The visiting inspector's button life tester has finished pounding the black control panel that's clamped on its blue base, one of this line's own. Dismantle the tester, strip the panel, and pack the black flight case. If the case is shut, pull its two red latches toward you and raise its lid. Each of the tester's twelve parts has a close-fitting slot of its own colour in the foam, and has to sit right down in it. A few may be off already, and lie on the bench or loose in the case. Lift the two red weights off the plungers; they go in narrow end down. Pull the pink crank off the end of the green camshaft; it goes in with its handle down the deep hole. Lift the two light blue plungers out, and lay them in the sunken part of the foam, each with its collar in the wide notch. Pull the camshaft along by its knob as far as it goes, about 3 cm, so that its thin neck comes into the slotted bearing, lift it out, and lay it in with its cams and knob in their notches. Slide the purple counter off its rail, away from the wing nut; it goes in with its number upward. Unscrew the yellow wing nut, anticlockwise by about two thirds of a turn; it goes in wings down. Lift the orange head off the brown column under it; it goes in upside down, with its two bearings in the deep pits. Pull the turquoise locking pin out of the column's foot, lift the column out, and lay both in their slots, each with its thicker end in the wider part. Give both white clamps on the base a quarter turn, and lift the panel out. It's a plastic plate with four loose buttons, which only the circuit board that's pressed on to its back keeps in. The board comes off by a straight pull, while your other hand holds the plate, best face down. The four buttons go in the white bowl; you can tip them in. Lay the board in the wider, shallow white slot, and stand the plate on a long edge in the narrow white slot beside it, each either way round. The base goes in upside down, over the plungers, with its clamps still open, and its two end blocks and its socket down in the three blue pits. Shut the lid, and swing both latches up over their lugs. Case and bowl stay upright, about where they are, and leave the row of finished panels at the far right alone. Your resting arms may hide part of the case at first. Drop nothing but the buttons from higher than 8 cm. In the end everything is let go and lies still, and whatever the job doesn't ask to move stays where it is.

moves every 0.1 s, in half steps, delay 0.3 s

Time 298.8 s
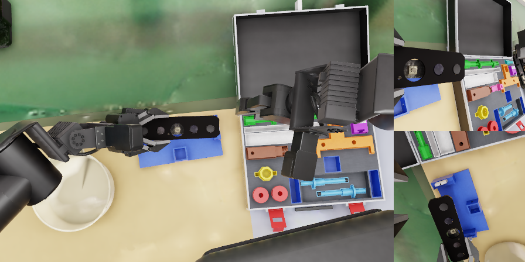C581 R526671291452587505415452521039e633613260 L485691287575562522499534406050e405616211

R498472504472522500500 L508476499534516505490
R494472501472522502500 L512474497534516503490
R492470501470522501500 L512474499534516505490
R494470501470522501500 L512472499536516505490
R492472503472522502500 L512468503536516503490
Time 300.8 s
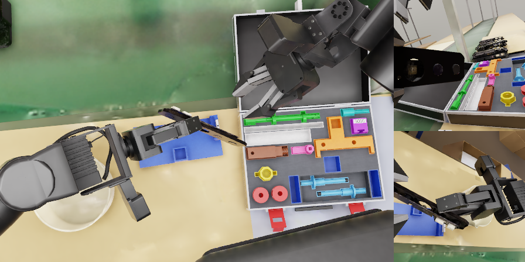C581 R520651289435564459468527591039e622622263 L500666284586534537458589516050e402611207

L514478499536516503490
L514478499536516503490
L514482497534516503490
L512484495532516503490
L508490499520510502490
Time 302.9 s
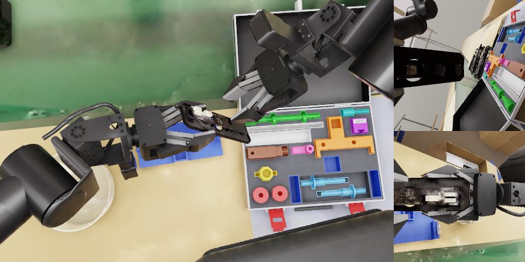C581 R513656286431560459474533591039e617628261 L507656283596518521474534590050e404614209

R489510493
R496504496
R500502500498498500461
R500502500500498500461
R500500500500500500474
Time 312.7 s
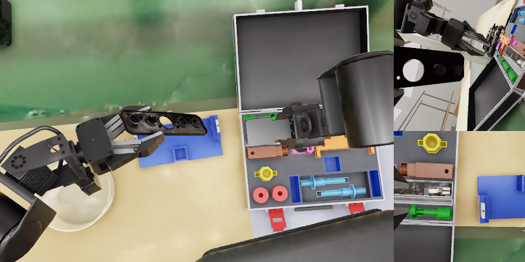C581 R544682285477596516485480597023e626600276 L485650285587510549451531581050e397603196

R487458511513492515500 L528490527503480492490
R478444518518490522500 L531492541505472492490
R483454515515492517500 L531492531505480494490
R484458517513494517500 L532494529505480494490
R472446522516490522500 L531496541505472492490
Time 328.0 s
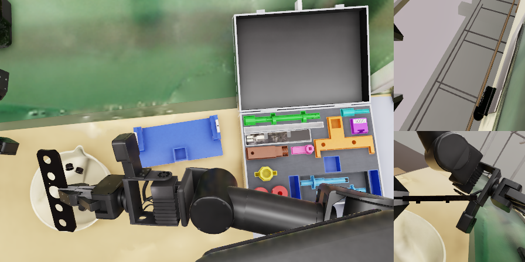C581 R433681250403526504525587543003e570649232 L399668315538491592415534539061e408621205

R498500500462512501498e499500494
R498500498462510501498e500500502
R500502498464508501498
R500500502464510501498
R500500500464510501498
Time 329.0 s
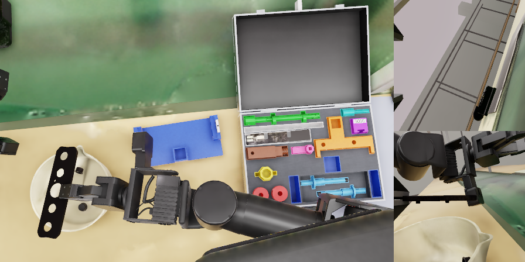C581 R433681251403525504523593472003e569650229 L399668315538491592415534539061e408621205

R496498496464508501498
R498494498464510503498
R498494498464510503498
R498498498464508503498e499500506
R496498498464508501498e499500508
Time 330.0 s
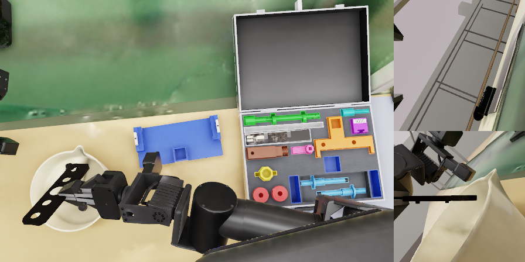C581 R433681251404526505513562423003e569650228 L399668315538491592415534539061e408621205

R498468498502498500498
R500438498
R500424500
R504446500508488499498e512496541 L503502488495508514490
R506462501516478495498e514492571 L506506476490518525490
R515476511525472492498 L511506469485522529493
R521480512525470492498 L525508466485522529500
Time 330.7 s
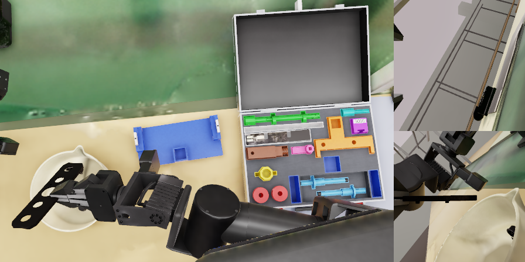C581 R433669250404526501516563424003e571649231 L400669314541494591415532541059e407620204

R533490517525470492498 L539512463487522529500
R539490517527470492498 L550516462487522529500
R544496520525472492498e534472575 L557516463488520525500
R544496520521474494498e534470571 L559514463488518523500
R534498519516482495498 L547512472490514517500
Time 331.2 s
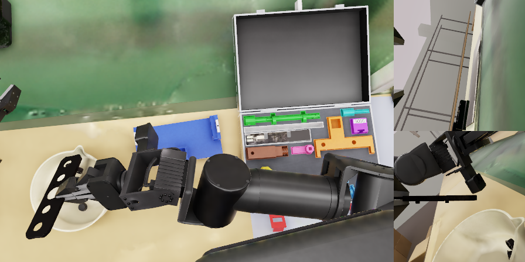C581 R441666252409536480541575448003e577645249 L410673305558520579418514556052e401610200

R535498517516484495498 L546510476493514515500
R543500514516478495498 L557516473490516519500
R544502520516480495498 L557514473490514517500
R544504524517482493498 L557512473492514517500
R548504520517480493498 L563516471492516519500
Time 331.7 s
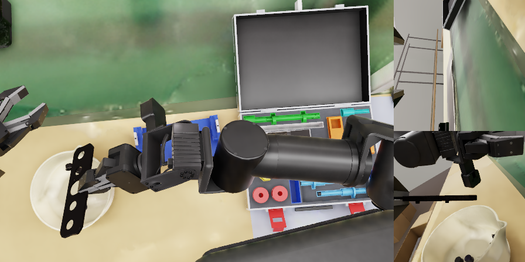C581 R451665255415543469552579469003e584639261 L424677298563537568425506566052e397602196

R550504521516480495498 L567514472492516517500
R552506523516482495498 L565514474492514517500
R554508523517482493498 L565516474490514517500
R554508525517482493498 L566514476490514517500
R533504517510488497498 L543506486497510512500
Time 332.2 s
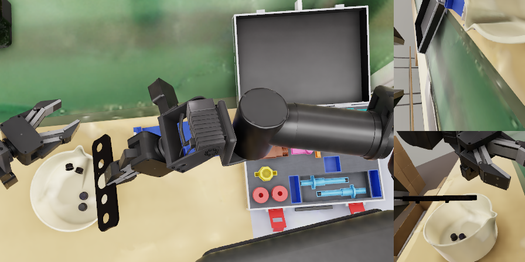C581 R463666258423551462559580488003e589634268 L438682291564551558433500574052e396598195

R537506517510488495498 L543508486497510510500
R551508517514482495498 L552518479493512515500
R558510527516482495498 L572516476492516517500
R534506521510490497498 L547506488495510510500
R536506519510488495498 L547508488495510510500
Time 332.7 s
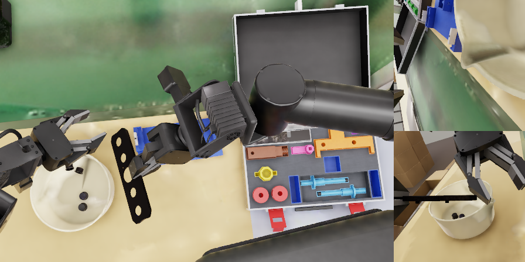C581 R476668262432559457563578508003e595627274 L452687285560565545443496582052e396598196

R555510517515482493498 L554520481492512517500
R560512527517482493498e521480510 L572516480493516515500
R564512528517480493498e519482508 L568516482492518517500
R566512530518480496498 L568518482492518519500
R559512531516484495498 L566514484493516515500
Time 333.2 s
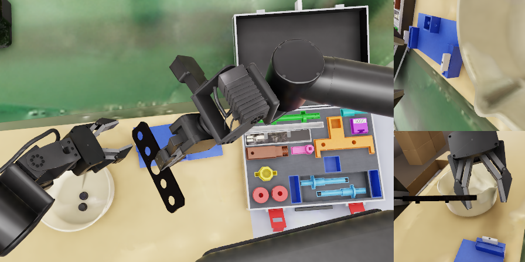C581 R487670265440566455564573524003e599622278 L464691281556575536451495587052e397602200

R558510527516482495498 L560514485493516515500
R564512528519480494498 L555518487492518517500
R558510527515482493498 L553514489493516515500
R558512525514482495498 L547516490493516515500
R564514526518478496498 L543520492490518519500
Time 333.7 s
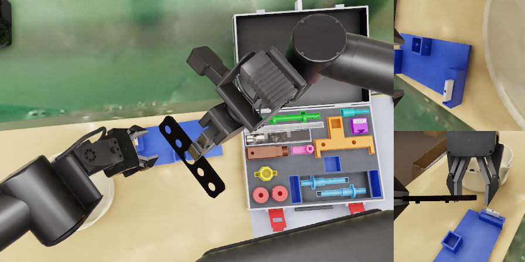C581 R503674271452576455560565546003e604617280 L477697276545587522465495594052e403611211

R556512525516482495498 L539516493492516517500
R552508525514482495498 L530516499492516517500
R562512524517478493498 L520520498490518521500
R550510523514482495498 L518516502494516518500
R550510523516482495498 L512506503499508508500
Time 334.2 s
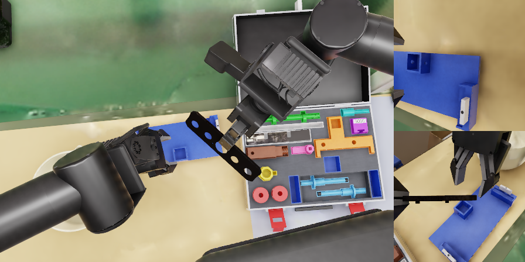C581 R518678276464583458553555564003e607613281 L486702274532594508479499598052e411617224

R558514523521476494498e522470506
R543510518514482495498e519466510 Le497486512
R546510520516480495498 Le497486512
R560518523521474494498 L497498506
R563518520523470492498
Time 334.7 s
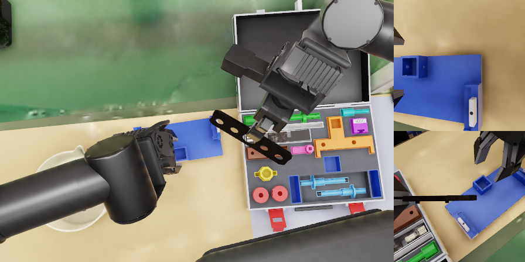C581 R532682281475591465542542580003e611609282 L489704273526597503485501599052e416618232

R553518515521472492498e524464504 L502502496
R532510507512482495498e515460511
R531510513512482495498
R531512517516480495498
R527510508514482495498
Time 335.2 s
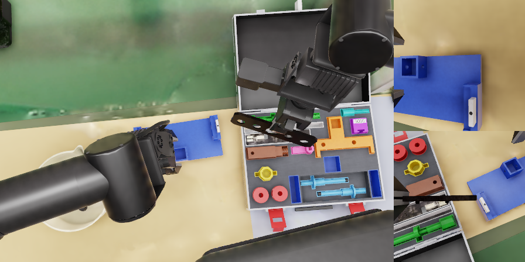C581 R545686285487596477525526593003e616604282 L488704274525597504485500599052e416617233

R520510506512482495498e501472510
R516510505512484495498e497470514
R517508510513484493498
R513508509512486495498
R510508503512484497498
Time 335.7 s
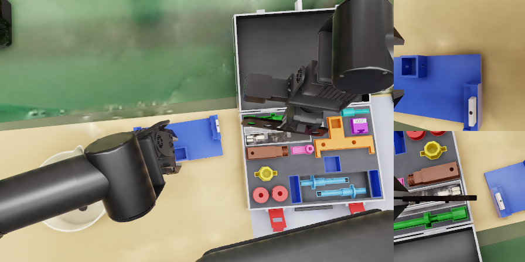C581 R551690288495599489509512599003e618598283 L488704274525597504485500599052e416617233

R508510503512482495498
R508512503514480495498e487482515
R504508502510486497498e487480515
R504500504504496496498
R497498506
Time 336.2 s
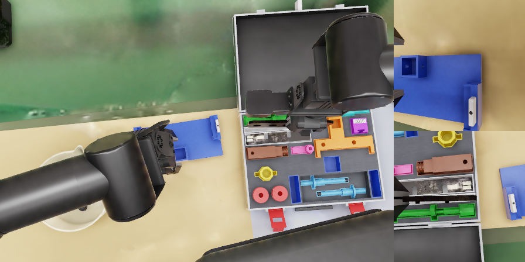C581 R553693289499600499494501600003e617596284 L488704274525597504485500599052e416617233

R498498504
hold
hold
R500510502
R500518502
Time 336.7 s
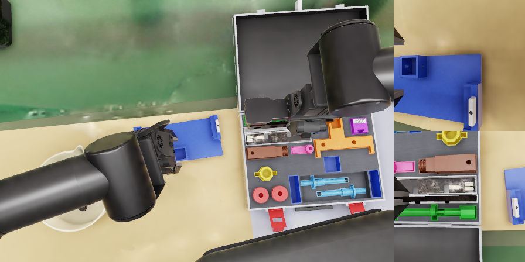C581 R554693289500600500493500600003e615594286 L488704274525597504485500599052e416617233

R500522498
R500518498
R500516498e493494505
R500516498e493492505
R502512502
R500512502
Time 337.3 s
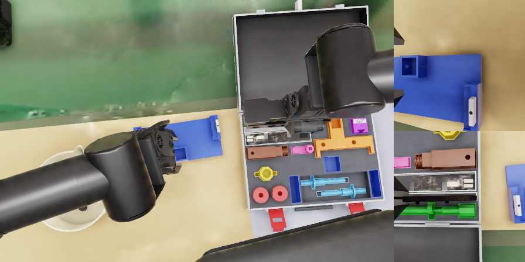C581 R553697289500600500494500600003e614596286 L488704274525597504485500599052e416617233

R500508502
R500504498
hold
hold
R500500498
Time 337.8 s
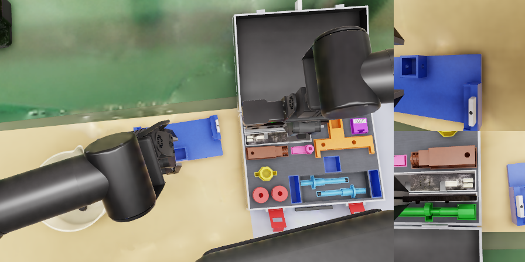C581 R553699290500600501494499600003e613595287 L488704274525597504485500599052e416617233

R502502496
R502504496
R502506498
R500506500
R500506500
R500506498
R502506498
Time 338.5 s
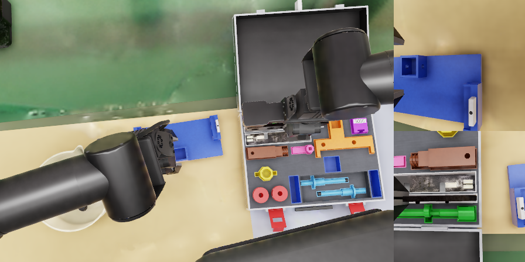C581 R553700289500600501494499600003e613596286 L488704274525597504485500599052e416617233

R502504500
R500502500e498492504
hold
hold
hold
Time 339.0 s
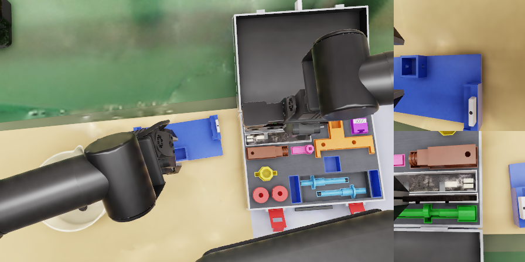C581 R553701289500600500494500600003e613596287 L488704274525597504485500599052e416617233

hold
R500504498
R501510494
R501518494
R501522494
R500524496
R500524496
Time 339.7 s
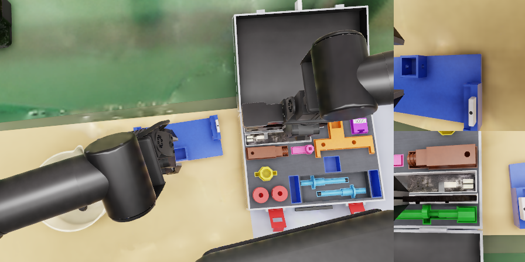C581 R553703289500600501494499600003e612596287 L488704274525597504485500599052e416617233

R502516496
R502506496
R500502496498500502514
R500502496498500502512
R502502498498500500509
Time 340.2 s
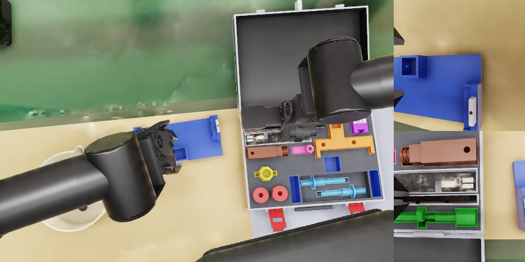C581 R554706289500600501494499600003e611598287 L488704274525597504485500599052e416617233

hold
hold
hold
hold
R500480500
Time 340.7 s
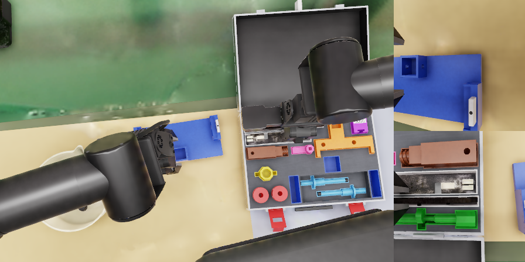C581 R554707288499600500493500600013e612597287 L488704274525597504485500599052e416617233

R500460500
R498428504
R497408506
R495438510
R495478510
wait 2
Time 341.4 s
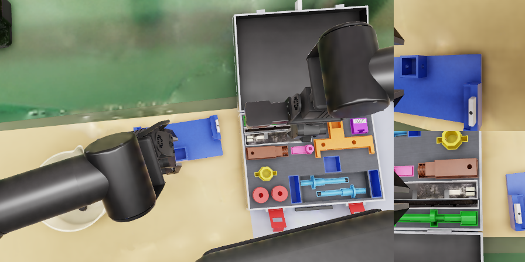C581 R553692288499600499493501600013e615592287 L488704274525597504485500599052e416617233

hold
L504522498
L510544499
L512556495
L514556495498498500500
L512544495
L508532495e513504511
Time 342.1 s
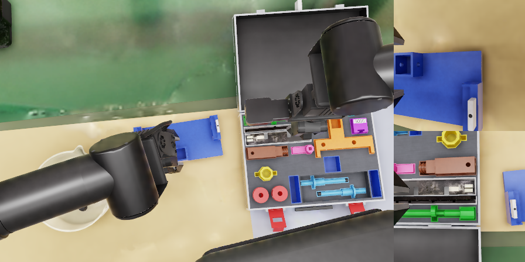C581 R553692288499600500493500600013e615591287 L490711275525597505485499599052e418620234

L504518496e505496510
L498504504
L500500504500500500460
L500500500500500500460
L500500498500500500460
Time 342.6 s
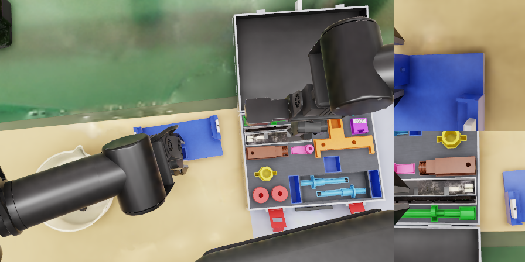C581 R553692288499600500493500600013e615591287 L492717274525597504484500599052e421622235

L500500500500500500468
L500500500500500500468
L500500500500500500468
L500480500
L500460500
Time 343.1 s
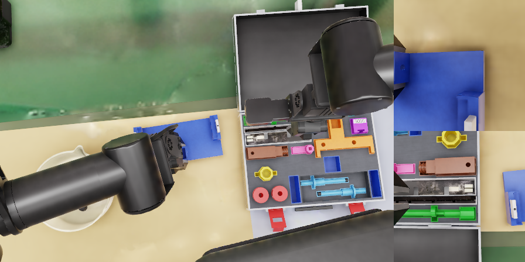C581 R553692288499600500493500600013e615591287 L492717274525597504484500599034e421621235

L501446506
L501444510
L501464508
L501486506
L500496504
L500496504
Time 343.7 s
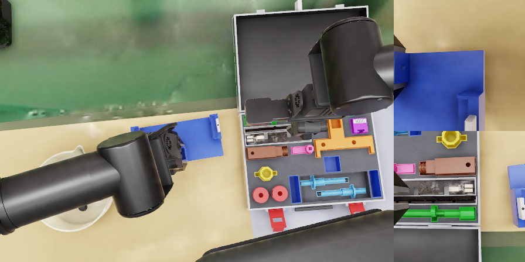C581 R553692288499600500493500600013e615591287 L492707273525597504484500599033e419619236

L502496504
L502498504
L502498502
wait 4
R496482518509490509540 L502488500491494489490
R491464535519478518540 L504476500480488476490
R491454537522474520540 L501472508478482474490
R491452533522474518540 L501470510478480476490
R489452529522474518540 L509468507478482474490
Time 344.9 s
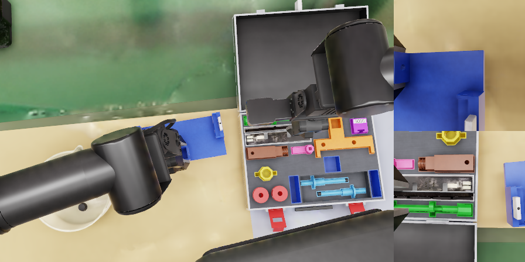C581 R552689292493600506486493599044e619588285 L493704273534594498482509598033e417618235

R488454527522474520538 L511466509478482474490
R490456521520476520523 L513464509478482474490
R492456517520476520511 L515462511478482474490
R491458515521474518500 L517460512478482474490
R491460511521476518500 L521460512478482474490
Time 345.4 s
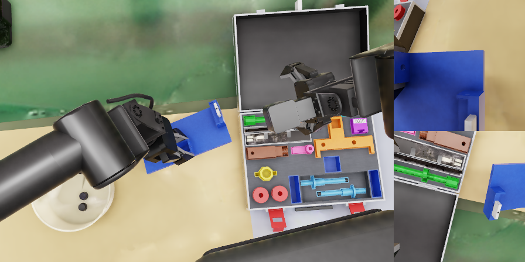C581 R548677300471593522467468589105e631579277 L496695275556582487472534590033e414616231

R487462507520476520500 L523458512476484474490
R488464505520476520500 L525458512476484474490
R490468503521476518500 L529456513478484472490
R492470501521476518500 L529456513476484472490
R490474497521476518500 L531456513476484472490
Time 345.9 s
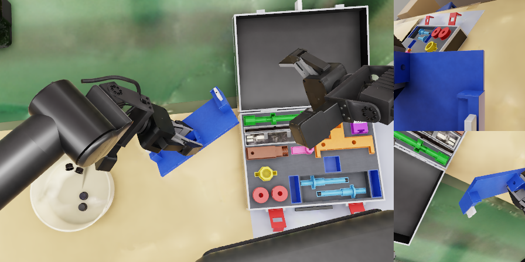C581 R543665303448580530455444570107e641577265 L502684279576563482470558576033e415618231

R490476497522476520500 L531456513476482474490
R489480493520474520500 L529458511476484474490
R491484489521476518500 L529460513476484472490
R489488485522476518500 L529460513476484472490
R490494479521474518500 L529462511476484472490
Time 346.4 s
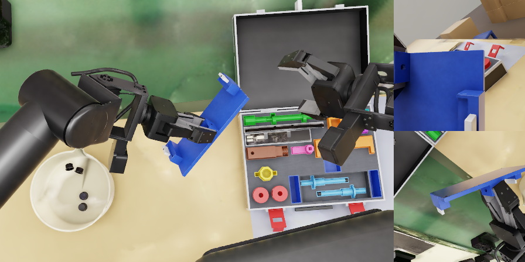C581 R539658301427562529454424545107e647579256 L509672282591539485476578558033e417621230

R490502475519474518500 L527466510476482472490
R488504473521474518500 L525466510476482472490
R489512467521474518500e490512519 L523470508476484472490
R491516465519474518500e488514521 L521472508476484472490
R496514476509484509500 L514486503483490482490
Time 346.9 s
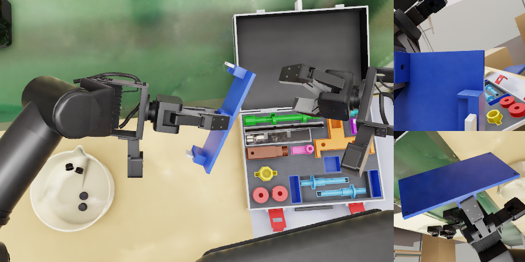C581 R535654296411541522462409517107e647580256 L515661286599513494490592538033e421626229

R496514480508488505500 L510492501489494487490
R494510479509486509500 L510488503489492487490
R496514480509488507500 L512488501487492485490
R498516482508490505500 L508492499489494487490
R497512486504492504500 L506494499493496489490e500502496
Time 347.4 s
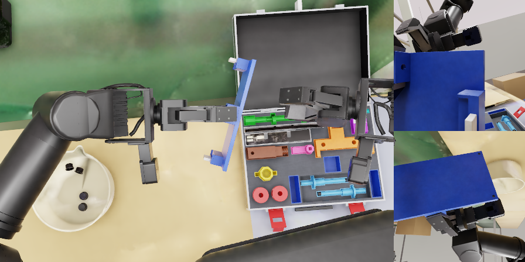C581 R533656290405528511472404500107e644582260 L519657288600498503502597525033e423629226

R501510494 L508490503487492485490
R500506498 L508488503480488478490
R500504498 L506494501483490482490
R500502498 L506496497484490480490
L506492501480486474490
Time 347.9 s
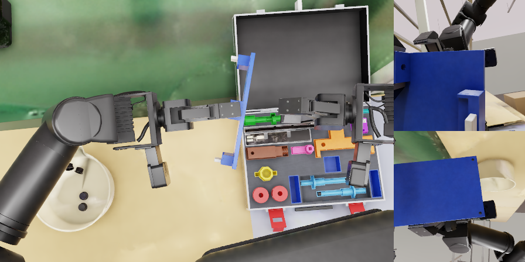C581 R533658288403525507475403495107e642583263 L520654289598485512514598514033e425632223

L506498497485490483490
L505502494493498493490
hold
L500496500
L502496500
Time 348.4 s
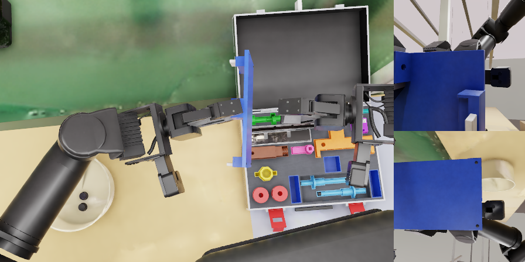C581 R533658288403525507475403495107e642583263 L521654289595476521524597506033e427635219

L502494498
L500496498
hold
hold
hold
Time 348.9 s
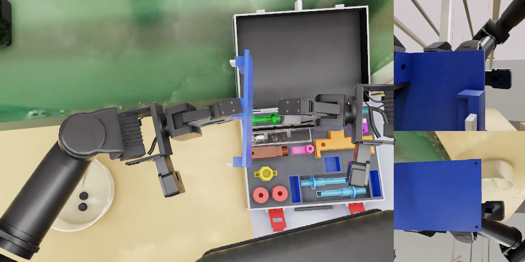C581 R533658288403525507475403495107e642583264 L521653289594475521525597505033e427635219

hold
R480506502
R464508503502500498500
R470506499
R474504498
R476506502
R476504500
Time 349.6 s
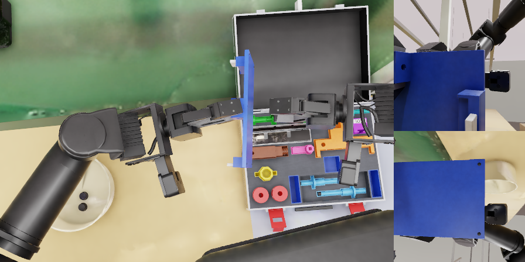C581 R528659288404526507474404494107e639584267 L521653289594475521525597505033e427635219

R482504500
R484504501
R486504503
R486504503
R486504503
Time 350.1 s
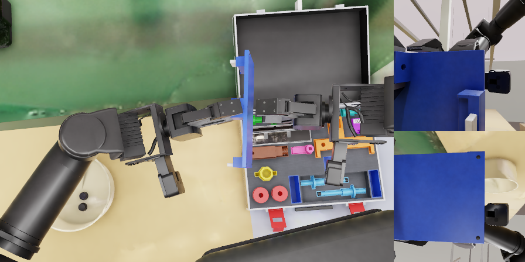C581 R523660288404526507474404494107e636585271 L521653289594475521525597505033e427635219

R488502501
R494500499
hold
R500500502500502500460
R500500502500502500460
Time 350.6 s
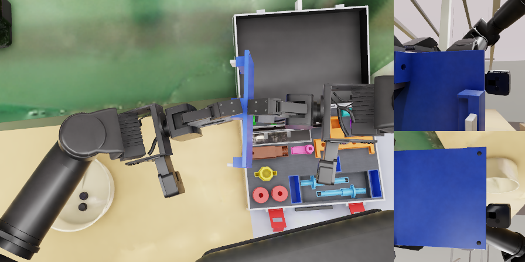C581 R520661289404526507474404494107e634586274 L521653289594475521525597505033e427635219

R500498500500500500460
R498498500500500500460
R500498500500500500460
R500498500500500500460
hold
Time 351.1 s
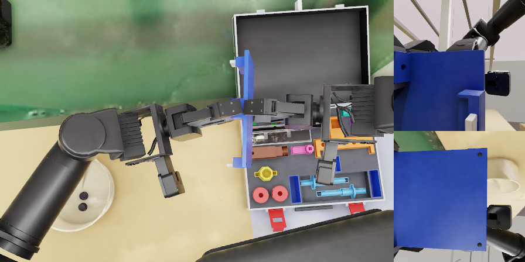C581 R520662289404526507473404494098e634586274 L521653289594475521525597505034e427635219

hold
hold
hold
L500500500500500500514
L500500500500500500508
L502500500500500500506
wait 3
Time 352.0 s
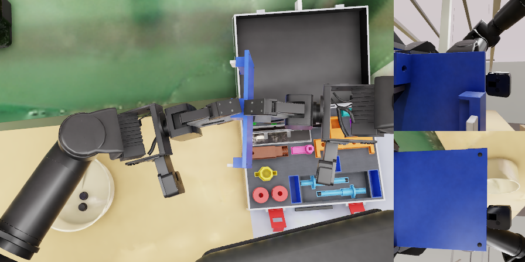C581 R520661289404526507473404494098e634586273 L521653289594474521526597505041e426635218

L472510494
L443518487
L445520491
R504488526493510493490 L445520491
R509478553485520487490 L437518486
R508472551491516491490 L445520489
R514476545489516489490 L474510496
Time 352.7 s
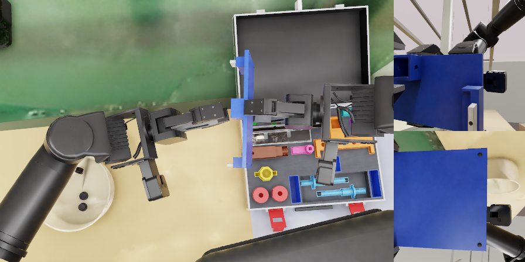C581 R521662290405530509470405498098e635585273 L512655287594473520526596505041e423633217

R524480548481522482490 L494504499
R532480551481526482490
R535484541481526482490
R540494530479526482490
R542498522481526482490
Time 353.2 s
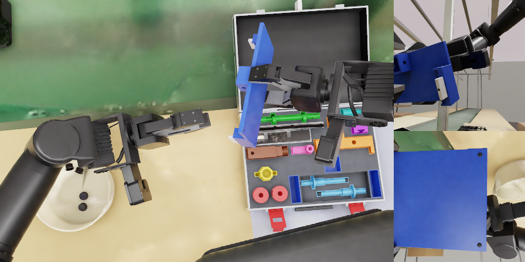C581 R526657303413545521458411520098e639581268 L505657285594474521525597505041e420631216

R547506510482526480490
R550512502479526482490
R553518493479526482490
R558524485480526480490
R556528475479524482490
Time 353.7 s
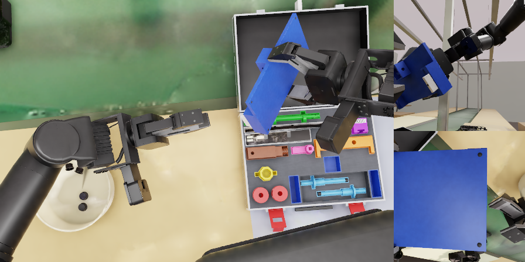C581 R538659307430565529451426547098e645579260 L505658285594474521525597505041e420631216

R555532471479524482490
R534522479487516489490
R530524475489514491490
R545534466483518484490
R539532465485516487490
